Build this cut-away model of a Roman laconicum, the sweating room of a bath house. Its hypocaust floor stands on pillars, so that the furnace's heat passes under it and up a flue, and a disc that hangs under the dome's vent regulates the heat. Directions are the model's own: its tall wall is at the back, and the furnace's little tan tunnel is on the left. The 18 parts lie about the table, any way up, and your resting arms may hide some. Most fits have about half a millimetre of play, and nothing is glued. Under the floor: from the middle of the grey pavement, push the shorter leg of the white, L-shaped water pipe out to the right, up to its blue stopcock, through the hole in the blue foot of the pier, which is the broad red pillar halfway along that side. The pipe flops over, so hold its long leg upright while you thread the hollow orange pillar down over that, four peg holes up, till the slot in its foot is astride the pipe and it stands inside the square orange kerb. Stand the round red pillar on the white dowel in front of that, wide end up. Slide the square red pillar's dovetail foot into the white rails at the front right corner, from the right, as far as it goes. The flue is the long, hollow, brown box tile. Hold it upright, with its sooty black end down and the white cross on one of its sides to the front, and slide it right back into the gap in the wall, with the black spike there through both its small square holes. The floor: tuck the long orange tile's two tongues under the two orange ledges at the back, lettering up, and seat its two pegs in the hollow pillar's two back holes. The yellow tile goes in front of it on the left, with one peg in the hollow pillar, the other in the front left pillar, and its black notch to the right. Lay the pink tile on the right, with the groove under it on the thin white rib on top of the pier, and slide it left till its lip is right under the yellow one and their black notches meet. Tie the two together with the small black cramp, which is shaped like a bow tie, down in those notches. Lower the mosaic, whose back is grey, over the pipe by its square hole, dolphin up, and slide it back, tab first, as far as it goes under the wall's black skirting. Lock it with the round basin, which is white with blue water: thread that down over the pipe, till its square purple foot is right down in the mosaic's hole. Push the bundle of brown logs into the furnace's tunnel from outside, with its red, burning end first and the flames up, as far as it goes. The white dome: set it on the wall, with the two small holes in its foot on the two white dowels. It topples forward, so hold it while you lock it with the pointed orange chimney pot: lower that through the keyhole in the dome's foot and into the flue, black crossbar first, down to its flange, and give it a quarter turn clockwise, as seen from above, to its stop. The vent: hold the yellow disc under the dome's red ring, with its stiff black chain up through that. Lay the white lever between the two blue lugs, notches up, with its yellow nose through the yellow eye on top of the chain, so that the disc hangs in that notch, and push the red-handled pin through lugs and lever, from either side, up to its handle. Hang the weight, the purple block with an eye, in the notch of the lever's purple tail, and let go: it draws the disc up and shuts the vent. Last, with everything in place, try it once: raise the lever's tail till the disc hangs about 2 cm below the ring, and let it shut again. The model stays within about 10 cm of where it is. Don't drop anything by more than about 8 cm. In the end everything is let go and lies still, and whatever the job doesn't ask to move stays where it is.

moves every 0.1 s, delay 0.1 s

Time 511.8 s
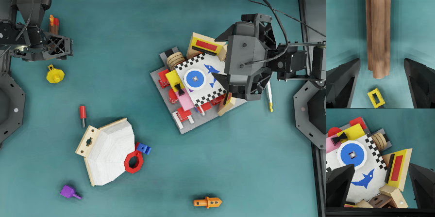C578 R535642310441574532506464593063 L431697334499597526600500504049

L495501499
L494501499
L495501499
L495501499
L494501499
L495501499
L494501499
L495501499
L494501499
L494501499
L495501499
L495501499
L494501499
L494501499
L494501499
L494501499
L495501499
L496501499
L498500500
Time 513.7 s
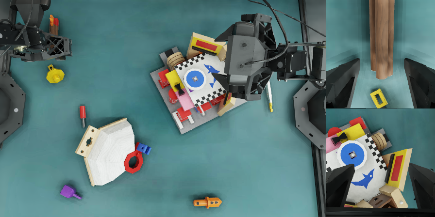C578 R535642310441574532506464593063 L430698334499597525600500504049

L498500500
L498500500
hold
L498500499500500501460
L498500499500500501460
L499500500500500501466
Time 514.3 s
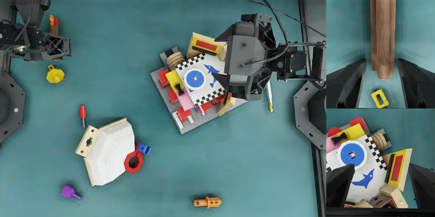C578 R535642310441574532506464593063 L430698334498597525600501504023

L499500500500500500478
L500500500500500500478
L500500500500500500478
R510495501500501501500 L500489500
R520489504500502502500 L500479500
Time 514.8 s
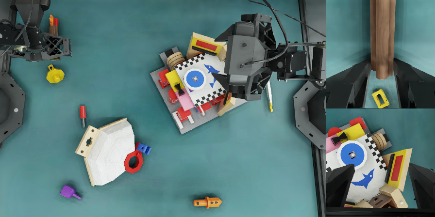C578 R535641310441574533506464593063 L429697333497597525600502505023

R525488504500503502500 L506470503500504501490
R526493505500503500500 L513466507500508501490
R517499503 L527470514497520504490
R510504502 L538475519495530506490
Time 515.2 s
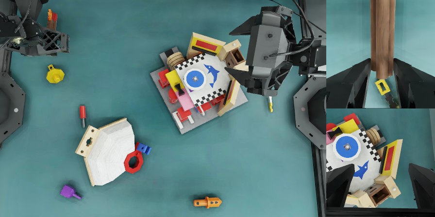C578 R542636311440572534510464593063 L432688335496597523599506492023

R505506501 L544481523494535506490
R504507501 L545485523494536506490
R503506501 L545487522494536505490
R504506501 L545488522494537504490
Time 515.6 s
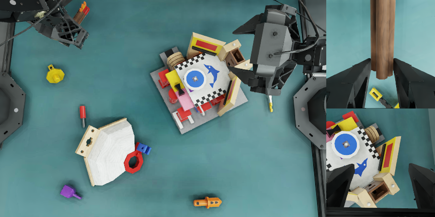C578 R542636311440572535511464593063 L447684342496599516583512446023

R504507500 L545489521493537502490
R504506501 L544489520493536501490
R503505500 L544490519494536500490
R503505500 L543491518494537499490
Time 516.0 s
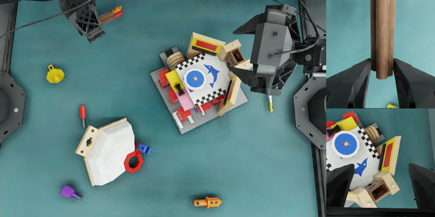C578 R543636311440572535511464593063 L461682348497600507547508412023

R503506500 L543492518494537497490
R503506500 L542492517494537496490
R503506500 L541493516494537495490
R503505501 L541493515495537494490
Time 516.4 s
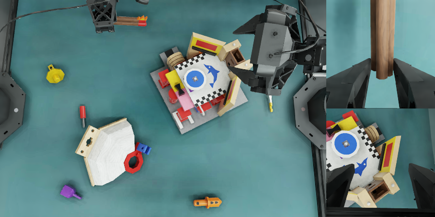C578 R543636311440572535511464593063 L474683353499600498499498400023

R503505500 L540493513495537492490
R503505500 L539493512495537491490
R503505500 L538493511495536490490
R503505500 L536494511496536489490
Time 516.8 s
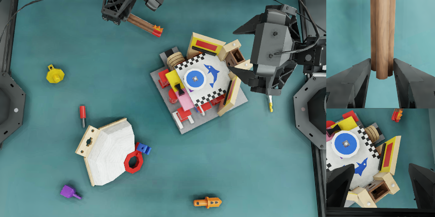C578 R543636311440572535511464593063 L487685357503599489452492413023

R503505501 L536493510496537488490
R502504500 L534493509497536487490
R502503500 L530496506497531488490
R501503500 L526498503498525489490
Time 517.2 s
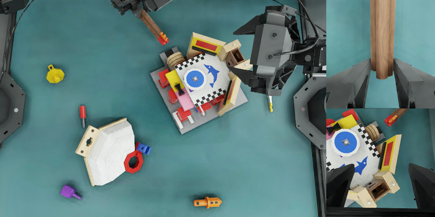C578 R543637311440573535510464593063 L497688360508598480418495444023

R501502500 L519501501499515492490
R501502500 L515503497500507494490
R501503500 L511497497501503495490
R501502500 L510491497501501495490
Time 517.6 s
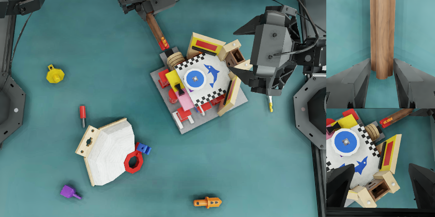C578 R543637311441573535510464593063 L500692360509597478411498454023

R501502500 L507489497500501496490
R501503500 L506489496500501497490
R501502500 L505489497
R501502500 L506488497500501497490
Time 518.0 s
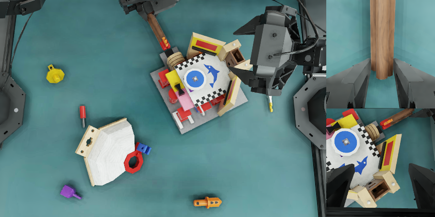C578 R543637311441573535510464593063 L500693360510597477411498454023

L506489497500501497490
R501503500 L506488497501501497490
R501502500 L505489497
R501502500 L506488497500501497490
R501502500 L506488497
R501502500 L506487497501501497490
R501502500 L506487497501501497490
L506488497501501497490
L506487497500501497490
L506487497500501497490
L506487497501501497490
L506487497501501497490
L507487498501501497490
L506487497501501497490
L506487498501501497490
L507487497501501497490
L507486497500501497490
L507487497500501497490
L507487497501501497490
L508486498501501496490
L508485498501501496490
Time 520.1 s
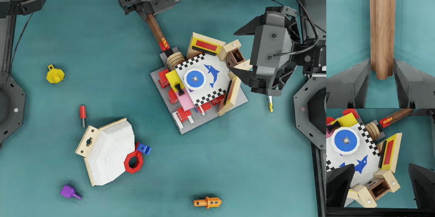C578 R543637311441573535510464593063 L500693360509597477411497455023

L510488494501501496490
L513488491501501495490
L513488490501500495490
L512488488501501495490
L513487487501501496490
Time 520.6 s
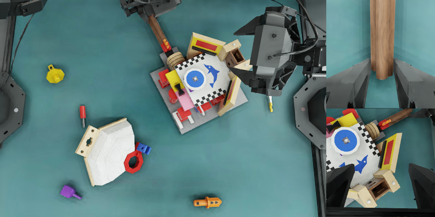C578 R543637311441573535510464593063 L502694359510597477411499455023

L513485488501500495490
L513484490501500495490
L511483491501500495490
L511482490501500496490
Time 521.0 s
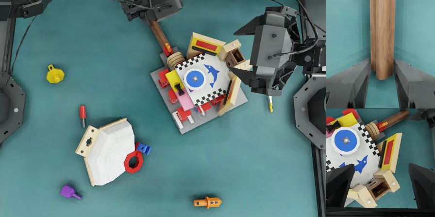C578 R543637311441573535510464593063 L503696357512597477411500454023

L511482491501501496490
L511480492502501496490
L509482493501501496490
L508482494501501496490
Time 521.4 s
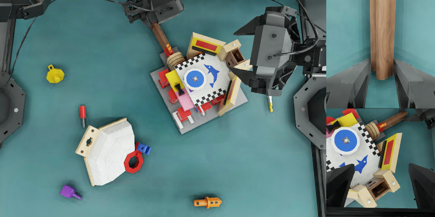C578 R543637311441573535510464593063 L503696356511597477411500454023

L509480495502501496490
L508480495501501496490
L508480495501501496490
L508481495501501496490
L509480496502501496490
L508481496502501496490
L509480496502501496490
L508480495501501496490
L508480495501501496490
L508481495501501496490
L508481495501501496490
L509480496502501496490
L509480496502501496490
L509480495501501495490
L509480495501501495490
L508480495501501496490
L507480495501501496490
L509480495502501496490
L508480496502501496490
L508480496502501496490
L508480496502501496490
L509480494502501496490
L509479492502500496490
L510479491502501496490
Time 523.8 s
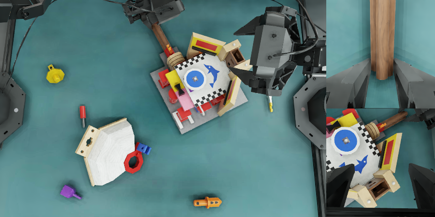C578 R543637311441573535510464593063 L504696356512597478411500454023

L511479489502501495490
L511479489502501495490
L512479489502501496490
L512478489501501496490
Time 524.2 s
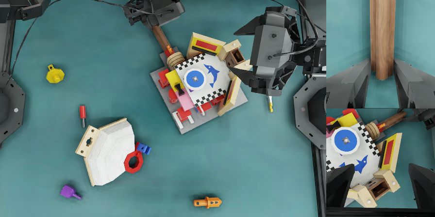C578 R543637311441573535510464593063 L504696354512597479412500453023

L511479490501501496490
L511478491501501495490
L511477492502501495490
L511478491501500495490
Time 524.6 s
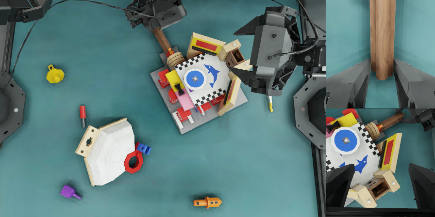C578 R543637311441573535510464593063 L505696353512597478411500454023

L511478490501501496490
L512478487501501496490
L513478487501501495490
L514478486502501495490
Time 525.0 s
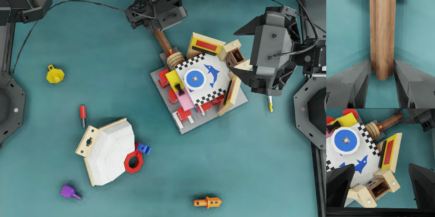C578 R543637311441573535510464593063 L506696351511597478412500453023

L513478486502501495490
L513478487501501495490
L512477488501501495490
L512477488501501495490
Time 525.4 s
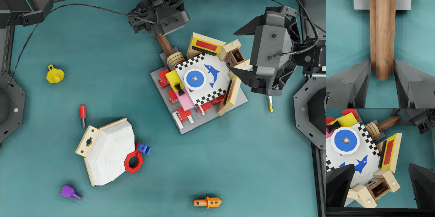C578 R543637311441573535510464593063 L507696349512597478411500453023

L512477487501501496490
L513477487501501495490
L513478487501501495490
L513478486501501495490
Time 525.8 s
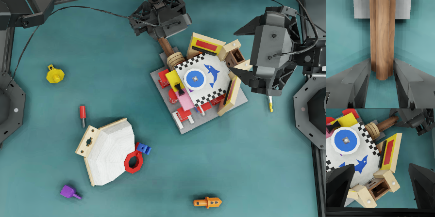C578 R543637311441573535510464593063 L508696347512597478412500453023

L512477486501501495490
L513477485501501495490
L515477483501501495490
L515478482501501495490
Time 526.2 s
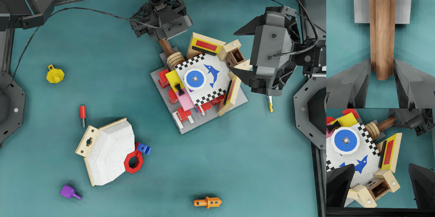C578 R543637311441573535510464593063 L508696346512597479412500453023

L516477481501501495490
L517478480500502495490
L517478479500502495490
L518477477500502495490
